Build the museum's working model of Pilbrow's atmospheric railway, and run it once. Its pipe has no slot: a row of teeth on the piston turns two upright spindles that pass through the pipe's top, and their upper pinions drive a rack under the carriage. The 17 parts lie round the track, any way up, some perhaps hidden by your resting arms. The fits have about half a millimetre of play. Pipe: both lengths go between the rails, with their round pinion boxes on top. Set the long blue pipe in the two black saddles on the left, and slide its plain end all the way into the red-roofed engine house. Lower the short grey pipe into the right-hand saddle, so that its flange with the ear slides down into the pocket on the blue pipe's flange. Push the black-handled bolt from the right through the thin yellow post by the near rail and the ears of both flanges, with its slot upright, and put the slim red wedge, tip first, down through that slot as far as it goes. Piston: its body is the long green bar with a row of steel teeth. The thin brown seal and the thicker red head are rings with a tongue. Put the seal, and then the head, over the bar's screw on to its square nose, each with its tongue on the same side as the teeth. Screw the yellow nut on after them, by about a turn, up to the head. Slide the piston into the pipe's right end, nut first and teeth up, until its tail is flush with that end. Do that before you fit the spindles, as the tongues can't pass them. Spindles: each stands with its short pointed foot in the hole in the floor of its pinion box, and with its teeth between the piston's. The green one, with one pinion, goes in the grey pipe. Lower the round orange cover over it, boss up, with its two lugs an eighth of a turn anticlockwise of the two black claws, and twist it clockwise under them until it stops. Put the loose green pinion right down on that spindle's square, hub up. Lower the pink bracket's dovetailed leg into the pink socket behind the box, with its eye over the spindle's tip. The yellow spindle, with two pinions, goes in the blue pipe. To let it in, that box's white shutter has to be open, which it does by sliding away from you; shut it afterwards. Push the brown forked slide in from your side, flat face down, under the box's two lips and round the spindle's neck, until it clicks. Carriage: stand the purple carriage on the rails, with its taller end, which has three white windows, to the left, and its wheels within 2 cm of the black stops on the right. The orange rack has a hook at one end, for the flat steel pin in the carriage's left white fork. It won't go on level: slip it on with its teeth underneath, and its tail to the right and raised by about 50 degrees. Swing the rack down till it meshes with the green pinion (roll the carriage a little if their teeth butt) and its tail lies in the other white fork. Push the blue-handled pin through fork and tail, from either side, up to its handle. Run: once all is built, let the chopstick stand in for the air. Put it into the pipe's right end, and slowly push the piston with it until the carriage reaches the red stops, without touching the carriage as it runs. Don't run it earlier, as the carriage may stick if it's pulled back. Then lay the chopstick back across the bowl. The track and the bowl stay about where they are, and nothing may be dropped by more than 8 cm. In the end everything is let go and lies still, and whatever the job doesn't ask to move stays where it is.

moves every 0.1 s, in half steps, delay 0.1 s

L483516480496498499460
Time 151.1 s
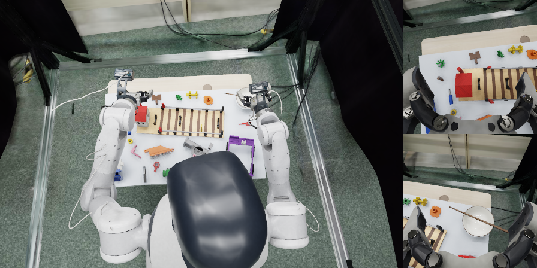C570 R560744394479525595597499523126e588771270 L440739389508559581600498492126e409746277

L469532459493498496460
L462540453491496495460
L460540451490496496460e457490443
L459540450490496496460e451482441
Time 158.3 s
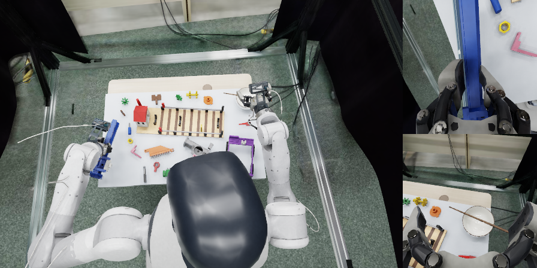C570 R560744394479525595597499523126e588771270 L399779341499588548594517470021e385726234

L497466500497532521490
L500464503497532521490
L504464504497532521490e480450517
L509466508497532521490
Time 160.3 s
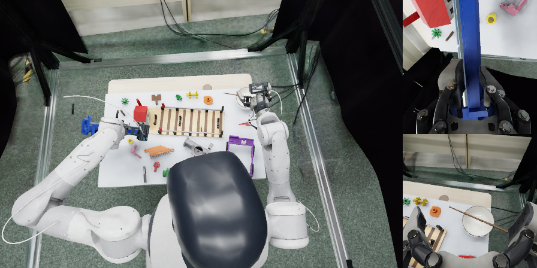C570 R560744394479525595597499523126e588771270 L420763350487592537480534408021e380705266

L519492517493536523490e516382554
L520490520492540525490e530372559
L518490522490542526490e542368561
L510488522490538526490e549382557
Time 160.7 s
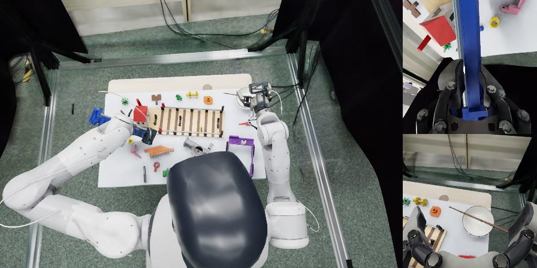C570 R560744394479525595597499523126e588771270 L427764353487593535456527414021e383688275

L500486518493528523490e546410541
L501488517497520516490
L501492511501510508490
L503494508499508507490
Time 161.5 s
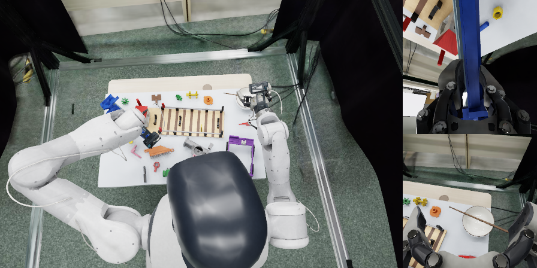C570 R560744394479525595597499523126e588771270 L432763356481593533429510430021e395667286

L502494510
L500494506e511482502
L499496504e510482501
L498494506
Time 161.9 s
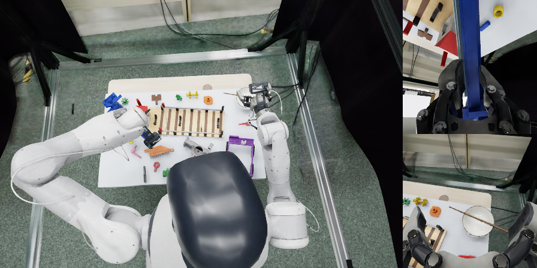C570 R560744394479525595597499523126e588771270 L432763357480592532427508432021e397665288

L498494506
L499494504
L498494506
L498494506
L500494506
L511494512498514506490
L522494517492528512490
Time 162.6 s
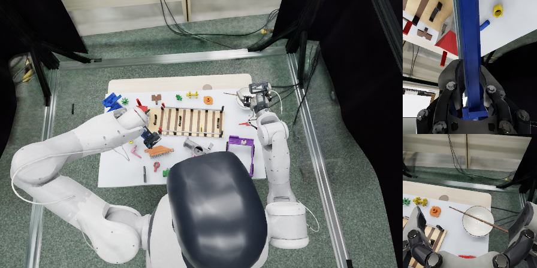C570 R560744394479525595597499523126e588771270 L433763357480592532425507434021e399663289

L528496520491532516490e559462533
L528496520491534516490e573452533
L523492523490534518490
L521492521490532518490
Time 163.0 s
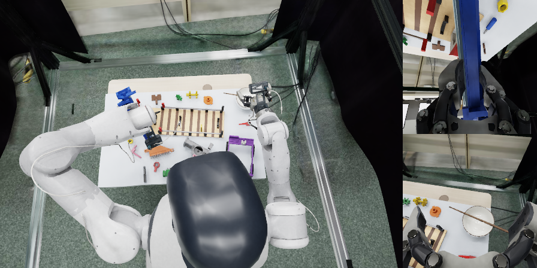C570 R560744394479525595597499523126e588771270 L439763359478593530411494454021e410657294

L525492523491532516490
L525494523491534516490e590458516
L525494523490534515490e596460513
L518488524491534516490
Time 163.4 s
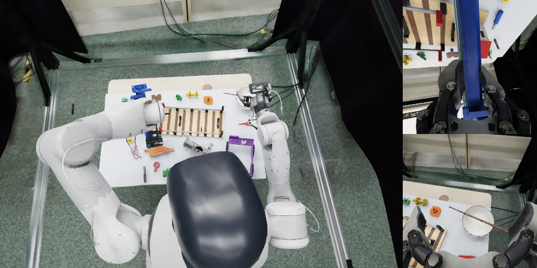C570 R560744394479525595597499523126e588771270 L445763362476593527404481479021e424651299

L521490524492532515490
L525492523490532515490
L528494522490534515490
L527494524491534513490
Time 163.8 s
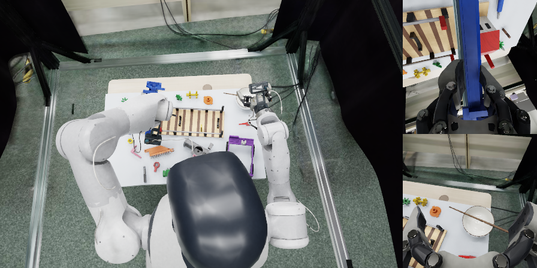C570 R560744394479525595597499523126e588771270 L450763365472593525405470506021e437649301

L528496520488532513490
L527496521488532513490
L528498522487532512490
L528498520487532512490
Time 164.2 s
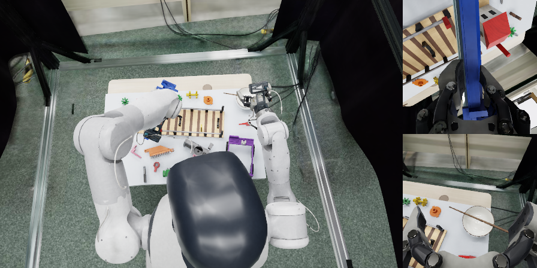C570 R560744394479525595597499523126e588771270 L456763368469592523413463532021e447650303

L530498521488534511490
L530498521488534511490
L530498521487532512490
L530498521487532512490
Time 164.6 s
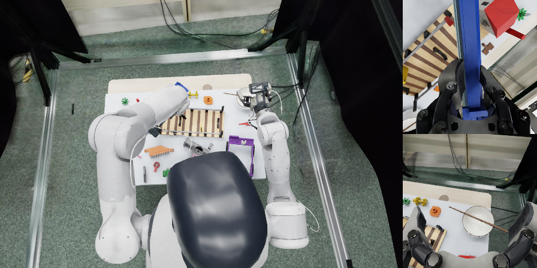C570 R560744394479525595597499523126e588771270 L462763371466592520428461557021e454652305

L531500522486532509490
L530500521486532509490
L531502519486532509490
L531504519484532509490
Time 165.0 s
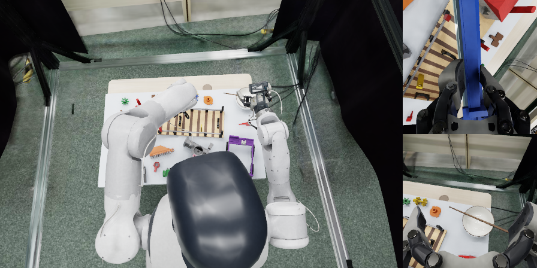C570 R560744394479525595597499523126e588771270 L467763374464591518447464577021e460657307

L531508519484534509490
L531510519485534508490e505536518
L521518513485532508490e497538519
L517526507483530507490
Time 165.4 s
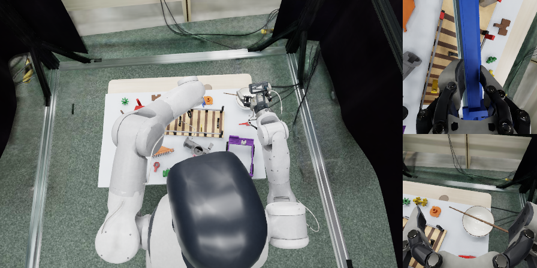C570 R560744394479525595597499523126e588771270 L472765377460590516472471591021e464663310

L507530504482532508490
L503532503482532508490
L497532503482530508490
L497532503483532507490
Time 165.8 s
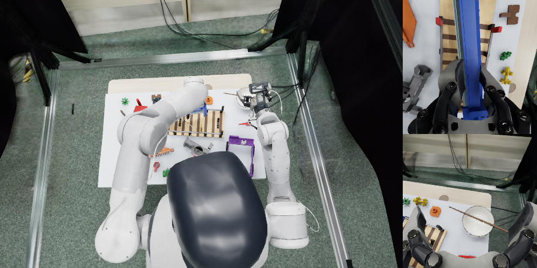C570 R560744394479525595597499523126e588771270 L473772377458590513496483599021e465670313

L496536504489520503490
L493536502496506502490
L495532503499504501490
L496526502
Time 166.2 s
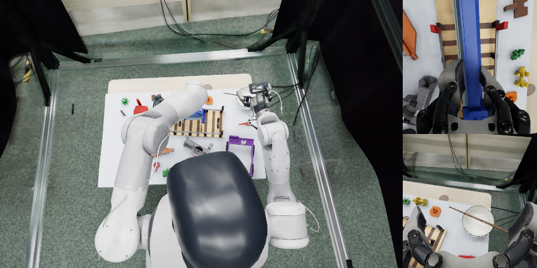C570 R560744394479525595597499523126e588771270 L472779377457589513509490599021e465676314

L499514501
L499510504
L499512504
L497516503e514508499
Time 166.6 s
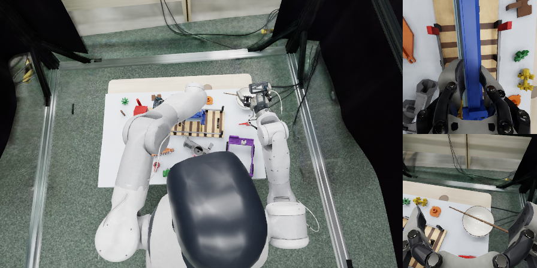C570 R560744394479525595597499523126e588771270 L471782377457589513510491599021e466678315

L499516501e515508498
L496512502
L495510503
L496506504
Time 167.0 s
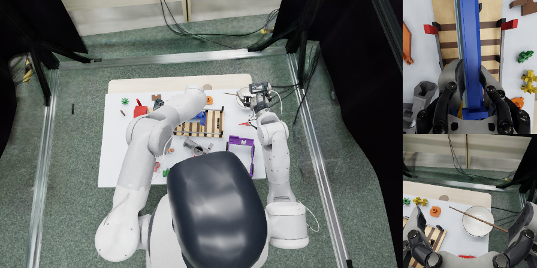C570 R560744394479525595597499523126e588771270 L472785377457590512510491599021e467680315

L496502504
L496498504
L496498504
L496498504
L496498504
L497498503
L497498503
L493496505498500514490
L493494507493500529490
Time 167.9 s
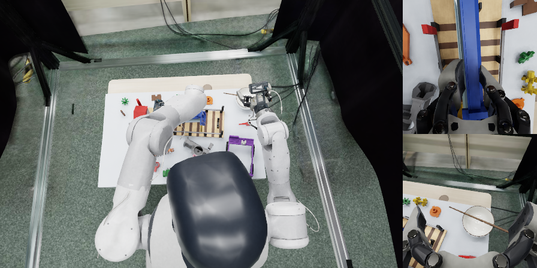C570 R560744394479525595597499523126e588771270 L471786377456589512510492599021e468681315

L493496507496500520490
L496500507500500506490
L496498504
L495498503
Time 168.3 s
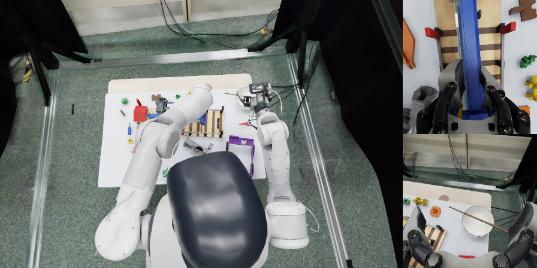C570 R560744394479525595597499523126e588771270 L471786378447584509511496599021e472688314

L495496503
L495496503
L495496503
L495496503
L495498503502500507490
L495500503502500515490
L495504503503500518490
L495506503503502518490
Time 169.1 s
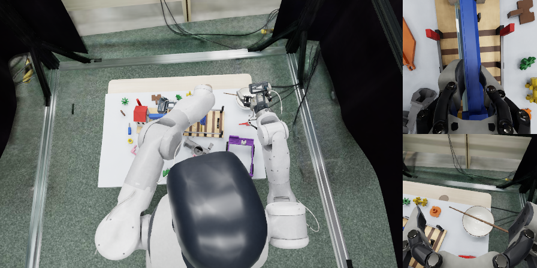C570 R560744394479525595597499523126e588771270 L471786378442581510511495599021e474690314

L500500500500500500490
L500500500500500500490
hold
L505504497
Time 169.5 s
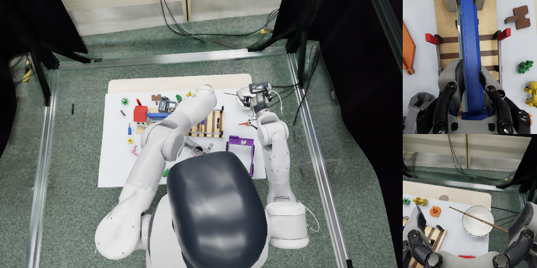C570 R560744394479525595597499523126e588771270 L470785379438578511511495599021e475693314

L507504498
L507502498
L507502498
L507498498
L507494498
L506494500
L506498500
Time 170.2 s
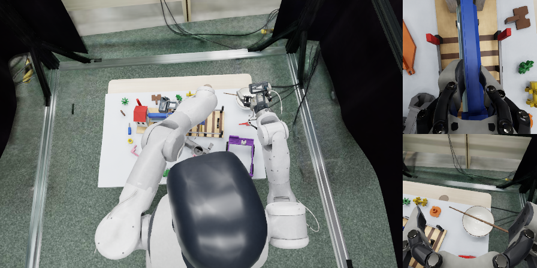C570 R560744394479525595597499523126e588771270 L470785378438578511512495599021e476693314

L506500500
L506500500
L506500500
L506500500
L506500500
L504500498
hold
